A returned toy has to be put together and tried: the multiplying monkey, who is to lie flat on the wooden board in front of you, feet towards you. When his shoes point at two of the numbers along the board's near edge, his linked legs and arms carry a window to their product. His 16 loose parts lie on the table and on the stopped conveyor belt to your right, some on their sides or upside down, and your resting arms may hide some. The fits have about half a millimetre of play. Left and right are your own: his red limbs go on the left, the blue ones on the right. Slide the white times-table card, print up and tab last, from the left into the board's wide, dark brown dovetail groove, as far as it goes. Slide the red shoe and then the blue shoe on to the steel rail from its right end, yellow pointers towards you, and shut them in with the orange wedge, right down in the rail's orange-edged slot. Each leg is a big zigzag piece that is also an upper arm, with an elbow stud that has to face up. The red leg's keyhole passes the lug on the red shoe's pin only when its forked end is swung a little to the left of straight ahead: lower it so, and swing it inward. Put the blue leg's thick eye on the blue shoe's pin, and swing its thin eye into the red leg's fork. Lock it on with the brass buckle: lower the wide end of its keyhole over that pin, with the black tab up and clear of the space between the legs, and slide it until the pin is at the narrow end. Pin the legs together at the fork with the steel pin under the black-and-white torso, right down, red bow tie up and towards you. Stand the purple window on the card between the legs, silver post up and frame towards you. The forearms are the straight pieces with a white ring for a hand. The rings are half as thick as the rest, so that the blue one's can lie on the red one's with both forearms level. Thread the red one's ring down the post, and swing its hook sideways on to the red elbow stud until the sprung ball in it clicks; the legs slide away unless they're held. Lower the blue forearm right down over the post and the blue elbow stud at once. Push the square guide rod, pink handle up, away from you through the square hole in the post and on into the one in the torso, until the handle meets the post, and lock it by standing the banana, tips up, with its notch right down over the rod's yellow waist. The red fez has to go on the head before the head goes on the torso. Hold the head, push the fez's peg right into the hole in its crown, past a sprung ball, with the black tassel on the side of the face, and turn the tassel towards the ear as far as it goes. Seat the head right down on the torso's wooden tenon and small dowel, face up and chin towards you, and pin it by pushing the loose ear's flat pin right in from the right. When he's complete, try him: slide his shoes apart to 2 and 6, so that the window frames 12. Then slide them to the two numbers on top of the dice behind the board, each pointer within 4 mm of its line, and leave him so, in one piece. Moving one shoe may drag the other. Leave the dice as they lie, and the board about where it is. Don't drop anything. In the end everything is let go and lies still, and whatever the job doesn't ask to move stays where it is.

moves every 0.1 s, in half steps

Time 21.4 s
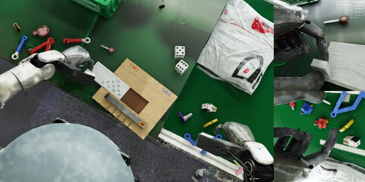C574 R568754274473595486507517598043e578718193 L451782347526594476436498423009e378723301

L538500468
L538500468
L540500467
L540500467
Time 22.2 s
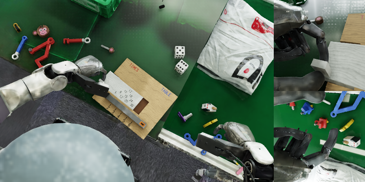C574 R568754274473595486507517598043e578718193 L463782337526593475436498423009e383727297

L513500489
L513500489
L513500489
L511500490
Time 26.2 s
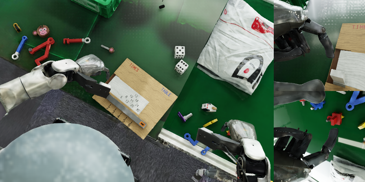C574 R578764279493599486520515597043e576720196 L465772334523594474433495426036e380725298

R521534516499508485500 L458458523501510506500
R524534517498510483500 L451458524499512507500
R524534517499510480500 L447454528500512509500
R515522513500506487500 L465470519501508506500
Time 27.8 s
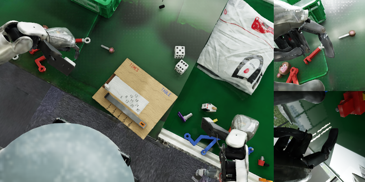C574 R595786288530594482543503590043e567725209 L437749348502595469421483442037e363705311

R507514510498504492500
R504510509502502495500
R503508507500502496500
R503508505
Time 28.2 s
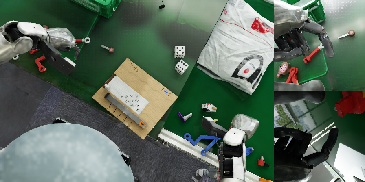C574 R597788289534592481546502589043e566725213 L437749347502595469421483442037e363705311

R502508508500502496500
R503508507
R501508506501500497500
R500502504
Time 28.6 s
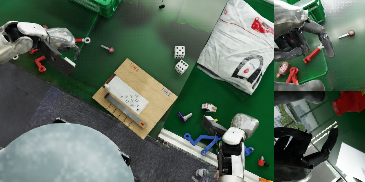C574 R598790290536591481547500588043e565725215 L437749347502595469421482442037e363705311

R497500504
hold
hold
hold
hold
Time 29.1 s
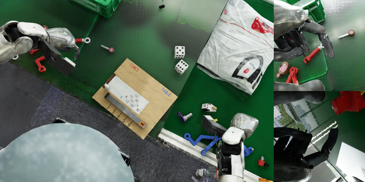C574 R598790290536591481546500589043e564725215 L437749347502595469421482442037e363705311

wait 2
R502512499499500498493
R505520497499500498493
R504520498
R503514501499500498500
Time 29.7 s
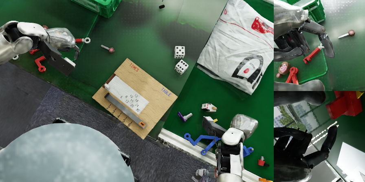C574 R599793289537591480547500588037e563724217 L437749347502595469421482442037e363705311

R501508502
R501508502
R503510501
R500510500
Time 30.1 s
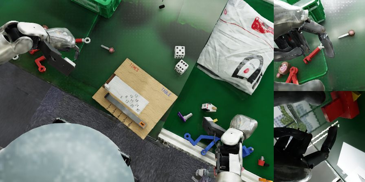C574 R600795289538590480547500588037e563724219 L437749347502595469421482442037e363705311

R500508500
R500510500
R500506500498500501466
R498500501498500501466
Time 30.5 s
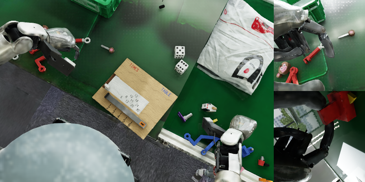C574 R600797289538590480547500588021e562724220 L437749347502595469421482442037e363705311

R499498503500500500484
R501500502500500500484
R500500500500500500484
hold
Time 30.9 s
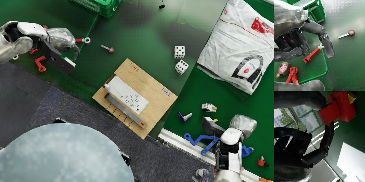C574 R599796290538590480547500588021e562724220 L437749347502595469421482442037e363705311

hold
R501502497
R501502497
hold
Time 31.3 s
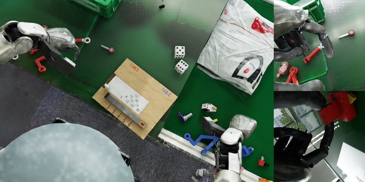C574 R599796290538590480547500588021e562724220 L437749347502595469421482442037e363705311

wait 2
R499476498
R499452498
R477448498503488501490
R449458496503474501490
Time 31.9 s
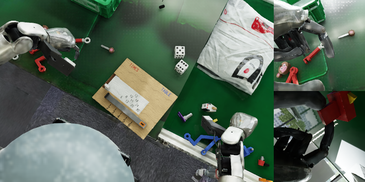C574 R595788290539591482541500591021e565725213 L437749347502595469421482442037e363705311

R433474490500468500490
R433484490499468498490
R450492493500476500490
R449490496498478501490
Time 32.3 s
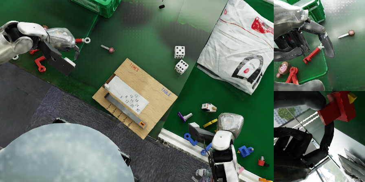C574 R583784289541591490522500598021e568725206 L437749347502595469421482442037e363705311

R440486496500472500490e519490484
R448488498500476500490e519488489
R456484497499476498490
R443480501502472499490
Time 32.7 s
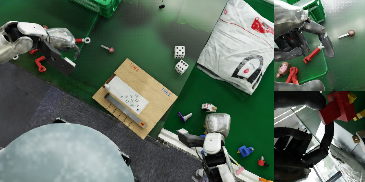C574 R571782288542591498503501600021e570724203 L437749347502595469421482442037e363705311

R451486499503476501490
R450488498500476500490
R439484498500472500490
R449484500501478502490
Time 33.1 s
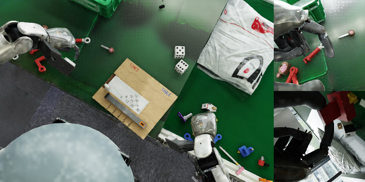C574 R559779287541591506484501599021e571723203 L437749347502595469421482442037e363705311

R452484501502476499490e517484512
R440484500502470499490e519482515
R455480504502476499490
R453480505502478499490
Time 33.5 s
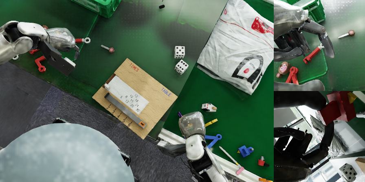C574 R548777287540591513467501594021e574721205 L437749347502595469421482442037e363705311

R441482502502472499490
R445484502501476502490
R446482504501476502490
R436480505502470499490
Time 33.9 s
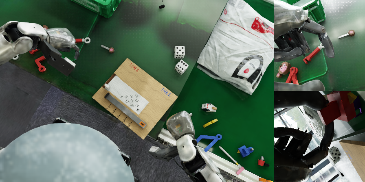C574 R536774286537591520449502586021e574720207 L437749347502595469421482442037e363705311

R444482505503476501490
R444482505503476501490
R436482502503470501490
R444482503503476501490
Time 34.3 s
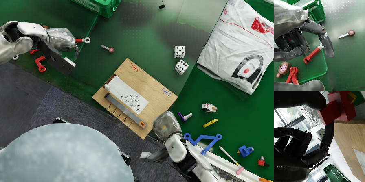C574 R525772285532591527434501575021e573720212 L437749347502595469421482442037e363705311

R454488507503480501490
R455494504501480502490
R458494505500484500490
R467494505502488499490
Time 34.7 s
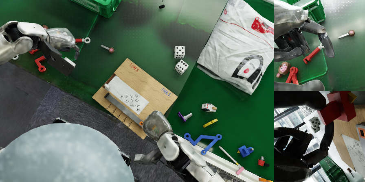C574 R516771285528591530426501567021e571720216 L437749347502595469421482442037e363705311

R478496506503492501490
R489504505
R492510506
R491512504
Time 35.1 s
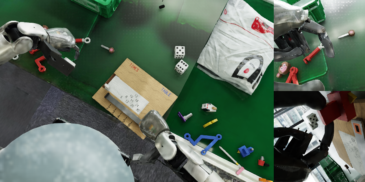C574 R515772286528591532424500565021e569720217 L437749347502595469421482442037e363705311

R492512502
R492510502
R492510502
R492510502
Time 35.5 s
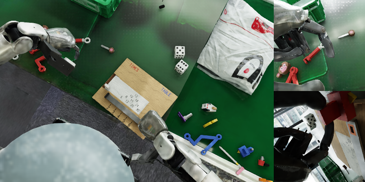C574 R514775287528591532424500565021e568721217 L437749347502595469421482442037e363705311

R495506503
R496500502
R496498502
R496498502
R496498502
R496498502
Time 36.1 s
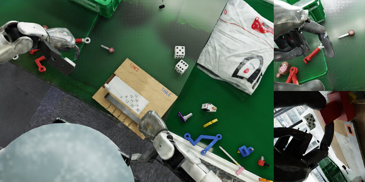C574 R513775287528591532424500565021e568721217 L437749347502595469421482442037e363705311

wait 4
R498502501
R496504502
R495506504
R494506505
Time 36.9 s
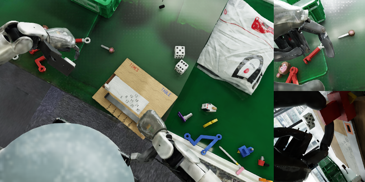C574 R512776288527591532424500565021e567722218 L437749347502595469421482442037e363705311

R496504502
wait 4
R499504498
R498502501
R496502502
